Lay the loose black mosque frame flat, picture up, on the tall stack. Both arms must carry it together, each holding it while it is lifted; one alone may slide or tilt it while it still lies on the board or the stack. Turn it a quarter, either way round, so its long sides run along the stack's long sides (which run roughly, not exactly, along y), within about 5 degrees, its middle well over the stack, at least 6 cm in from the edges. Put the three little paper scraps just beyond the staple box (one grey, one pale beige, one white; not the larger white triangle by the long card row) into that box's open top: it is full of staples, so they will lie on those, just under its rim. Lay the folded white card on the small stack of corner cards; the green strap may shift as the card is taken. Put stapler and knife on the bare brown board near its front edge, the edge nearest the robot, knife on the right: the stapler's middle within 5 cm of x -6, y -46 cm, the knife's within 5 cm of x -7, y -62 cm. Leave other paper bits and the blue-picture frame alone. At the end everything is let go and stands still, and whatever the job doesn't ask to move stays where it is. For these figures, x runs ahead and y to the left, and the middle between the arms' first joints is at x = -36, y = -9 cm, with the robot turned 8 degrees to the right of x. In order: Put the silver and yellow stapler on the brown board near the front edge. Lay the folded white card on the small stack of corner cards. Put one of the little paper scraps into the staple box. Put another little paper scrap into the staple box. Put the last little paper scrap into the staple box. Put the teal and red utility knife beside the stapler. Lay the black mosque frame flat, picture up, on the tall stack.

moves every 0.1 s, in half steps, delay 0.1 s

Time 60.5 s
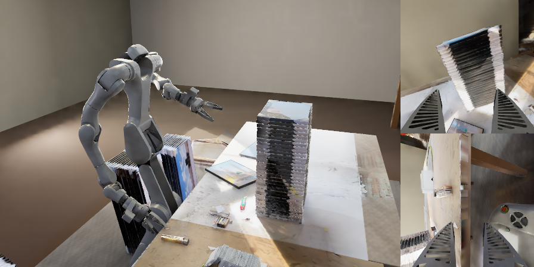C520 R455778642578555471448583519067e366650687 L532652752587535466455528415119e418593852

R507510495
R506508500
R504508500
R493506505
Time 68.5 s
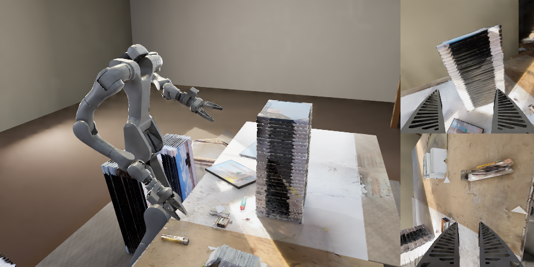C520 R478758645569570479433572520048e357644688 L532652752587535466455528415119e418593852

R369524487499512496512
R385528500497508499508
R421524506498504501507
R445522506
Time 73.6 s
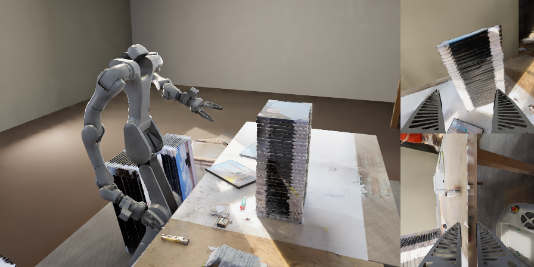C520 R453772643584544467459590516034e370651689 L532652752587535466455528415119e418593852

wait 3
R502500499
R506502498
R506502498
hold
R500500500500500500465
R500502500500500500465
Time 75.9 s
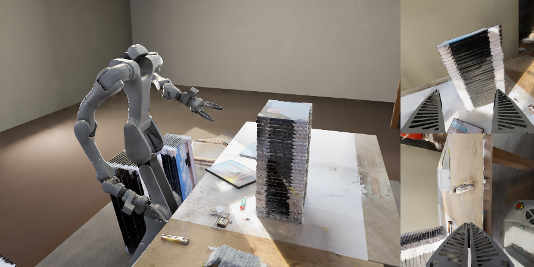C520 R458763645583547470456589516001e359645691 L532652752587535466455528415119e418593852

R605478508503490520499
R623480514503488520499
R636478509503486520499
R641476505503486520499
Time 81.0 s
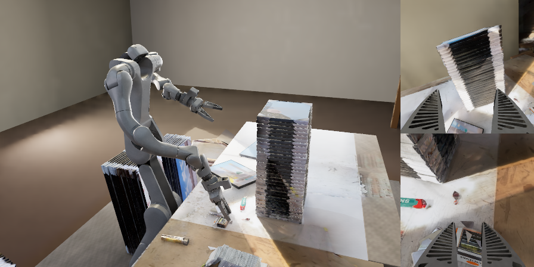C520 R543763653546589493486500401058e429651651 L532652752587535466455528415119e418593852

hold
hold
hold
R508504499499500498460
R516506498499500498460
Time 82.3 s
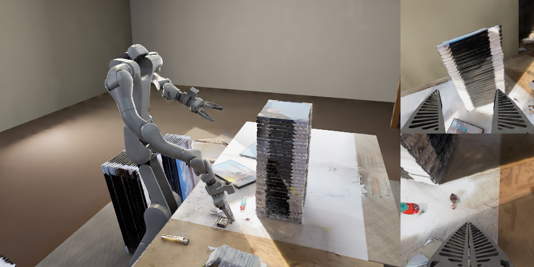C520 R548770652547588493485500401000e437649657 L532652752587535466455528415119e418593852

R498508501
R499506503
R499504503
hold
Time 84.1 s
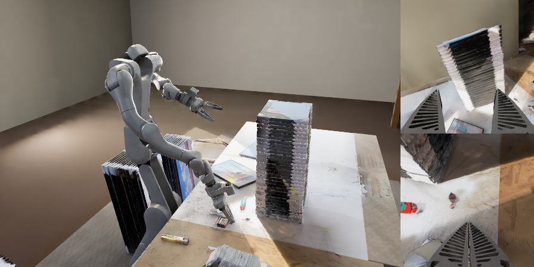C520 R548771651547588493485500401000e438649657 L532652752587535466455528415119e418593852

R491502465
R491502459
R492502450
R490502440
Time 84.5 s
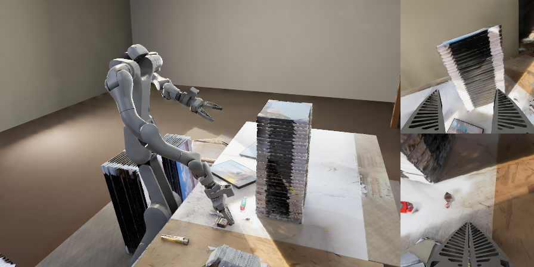C520 R547771647547588495486502401000e437649654 L532652752587535466455528415119e418593852

R485504437
R481504437496504501500
R470506443494510502500
R460506455497512503500
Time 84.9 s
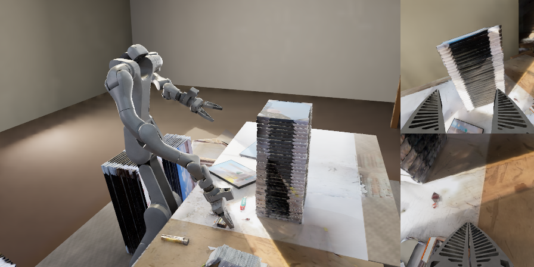C520 R545771638547588493485501401000e435648651 L532652752587535466455528415119e418593852

R454508479501514502500
R451508484501518502500
R451510495501518502500
R451510499501516502500
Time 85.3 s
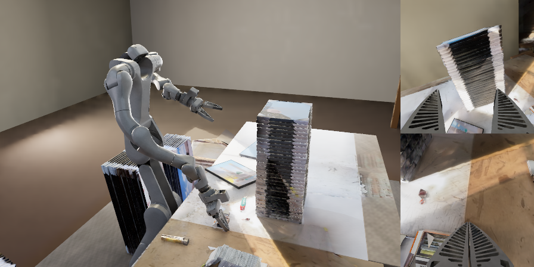C520 R538771633546588488475500403000e428651648 L532652752587535466455528415119e418593852

R449510502501512502500
R446510503500508500500
R443510502
R443510502500504500500
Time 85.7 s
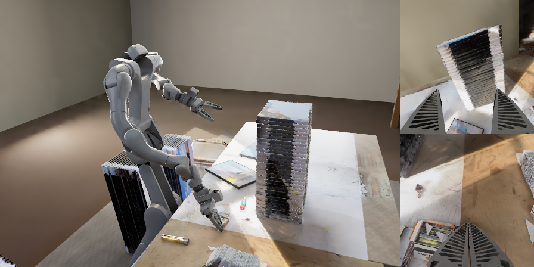C520 R530771634546587484468500405000e419653648 L532652752587535466455528415119e418593852

R442510500
R441510501500502500500
R441508501499502498500e440504499
R440508499
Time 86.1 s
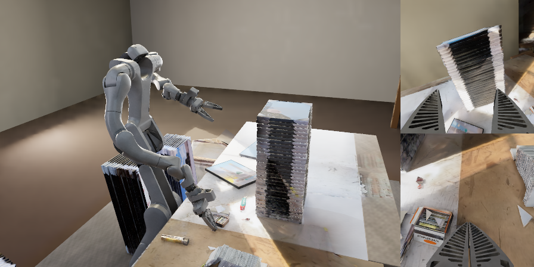C520 R522771635548586484467500405000e408654646 L532652752587535466455528415119e418593852

R441508501497500499500
R444508498
R443508496497502499500
R443506496
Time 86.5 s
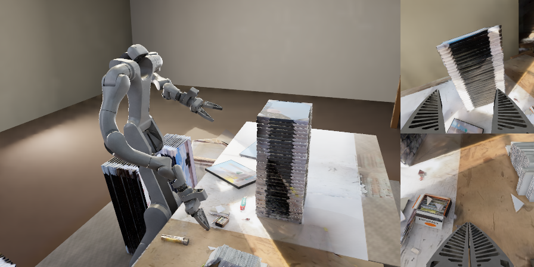C520 R513771636550585483468500405000e398653645 L532652752587535466455528415119e418593852

R444506498497500499500
R445506497
R445506497499502498500
R445506497
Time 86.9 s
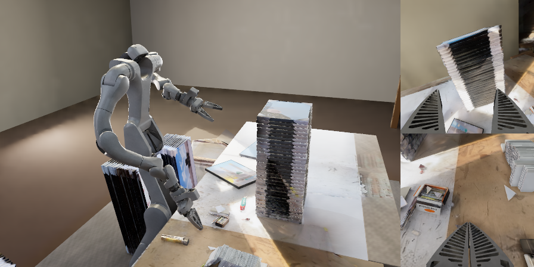C520 R504770636552584482467500405000e389652644 L532652752587535466455528415119e418593852

R444506498497500499500
R445506497
R446506499497502499500
R446506499
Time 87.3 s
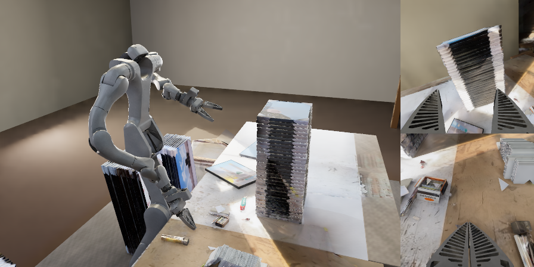C520 R495770637554582481467500405000e381649643 L532652752587535466455528415119e418593852

R445508497499500498500
R445508497
R444508498497502499500e459488509
R444506498e460488513
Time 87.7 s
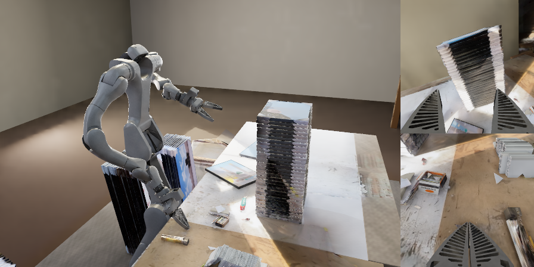C520 R487770637556581481468500405000e373647643 L532652752587535466455528415119e418593852

R443508502500506500500
R444508504499508498500
R443508502497512499500
R443508502498518501500
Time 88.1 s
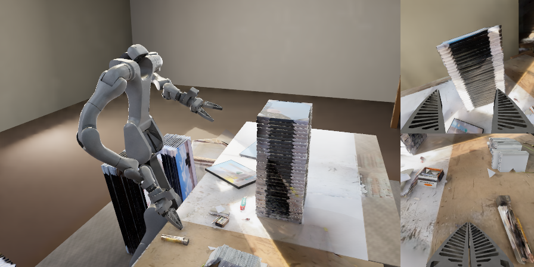C520 R478770638557579478464500407000e366645646 L532652752587535466455528415119e418593852

R445508501500522500500
R446508503499524498500
R443508502497526499500
R443508502498526501500
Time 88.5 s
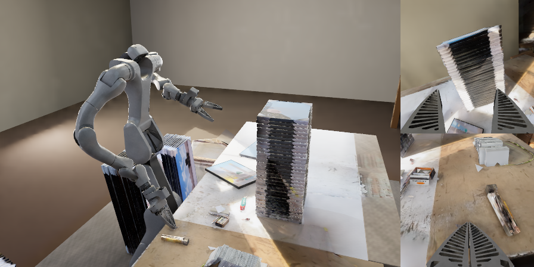C520 R469770638555577469451500413000e361644652 L532652752587535466455528415119e418593852

R448508502500524500500
R451508501498522501500
R461506499498516501500
R471506498499510503500
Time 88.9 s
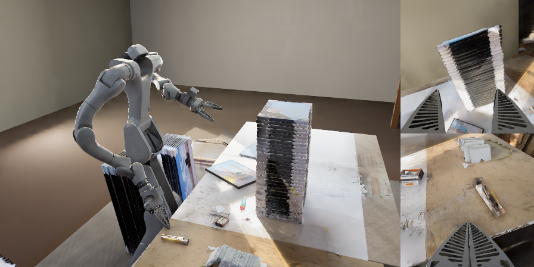C520 R462770639551576460438501421000e358645659 L532652752587535466455528415119e418593852

R481498494499506503500
R489490493e489494511
R490478495501502502530e479488508
R490466502500500500530
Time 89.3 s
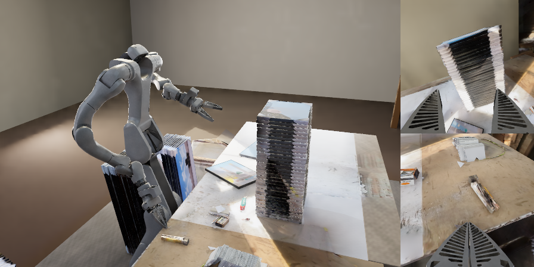C520 R459769639549577458435500424004e356644661 L532652752587535466455528415119e418593852

R484464502500500500540
R482466498498500501524
R488480496498502501512
R495492493e491496510
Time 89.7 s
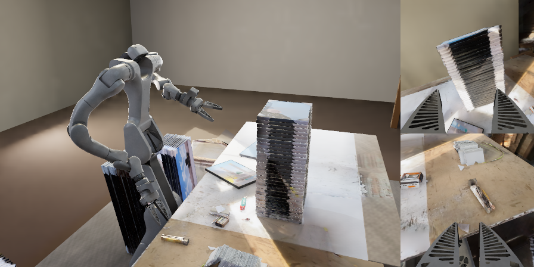C520 R456763641549577459436500423047e352640660 L532652752587535466455528415119e418593852

R500496489e495500510
hold
R502498495
R504498492
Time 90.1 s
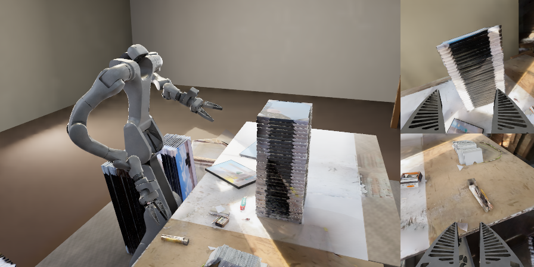C520 R455763640548577458435500424048e351640661 L532652752587535466455528415119e418593852

R504498492
R502498495
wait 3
R498504501506506493500
R497508503514512486500
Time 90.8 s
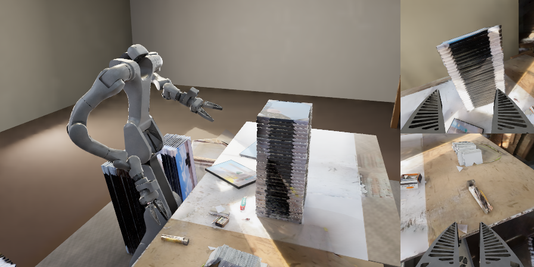C520 R456762640549576458435501424048e351640662 L532652752587535466455528415119e418593852

R488514507530524476500
R484516508539534468500
R478516508544538462500
R478518510545540462500
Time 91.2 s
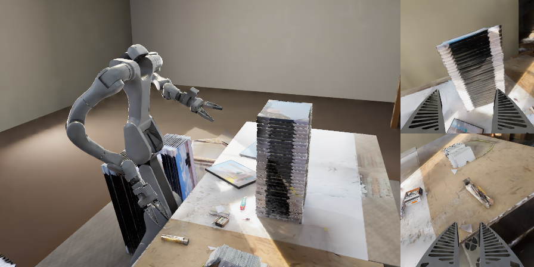C520 R456764641558574466426530440048e348639667 L532652752587535466455528415119e418593852

R477518507544540462500
R480516510544540462500
R480518510545540462500
R483518513545540462500
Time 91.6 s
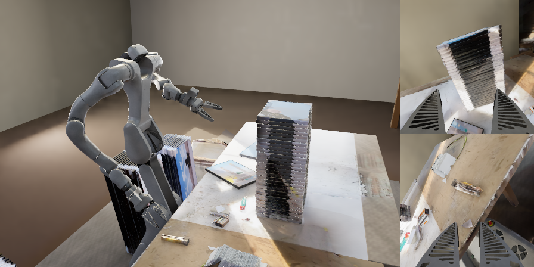C520 R454766642570565471429566477048e348639676 L532652752587535466455528415119e418593852

R486522514544538464500
R496524512544536464500
R513530501528522477513
R528534494510508492513
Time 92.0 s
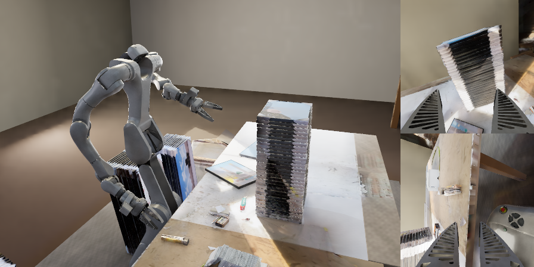C520 R451771644578556470446583516051e354643683 L532652752587535466455528415119e418593852

R534528487501504497513
R529522491501502497508
R519520499502500499505
R510518503
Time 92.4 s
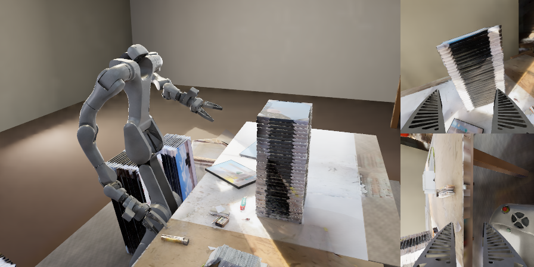C520 R455776642578555469448584518065e363648683 L532652752587535466455528415119e418593852

R506514504
R506512504
R504510505
R502508506
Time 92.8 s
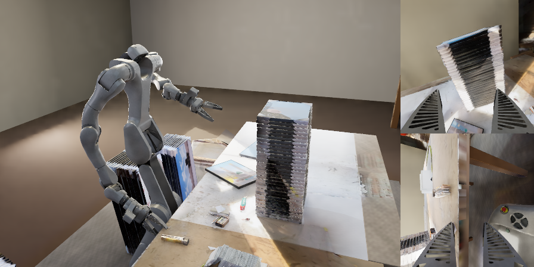C520 R455779642578555470448584518066e366650683 L532652752587535466455528415119e418593852

R493506509
R485504512
R481504513
R480504514
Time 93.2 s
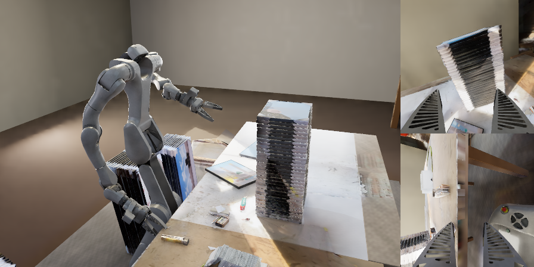C520 R454779642578554469449584518067e367650683 L532652752587535466455528415119e418593852

R485502512
R493500509
R496494508
R498488505
